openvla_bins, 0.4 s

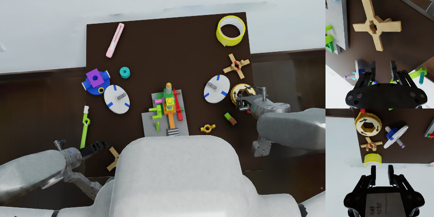R 239 -30 1155, -7 -23 97, -99 14 -4, 22. L -192 120 1246, 40 -12 91, -77 50 41, 27. Camera 1291, 0 -28 -96

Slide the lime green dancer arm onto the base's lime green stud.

128 128 128 128 128 128 81 110 120 133 150 95 171 103
